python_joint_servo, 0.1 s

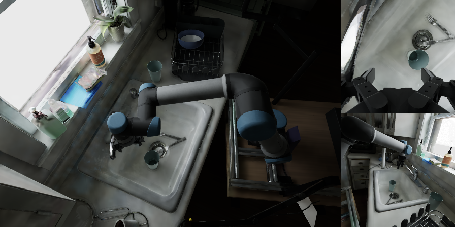R joints -176 -58 73 -106 -90 71, 694 181 128, 0 0 -100, -92 -39 0, 85. Camera 475 498 1142, 3 -45 -89, -100 -8 0
arm.servo_j([-3.074, -1.006, 1.283, -1.848, -1.571, 1.238])
arm.gripper.move(0.085)

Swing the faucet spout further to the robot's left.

arm.servo_j([-3.069, -0.985, 1.247, -1.833, -1.571, 1.270])
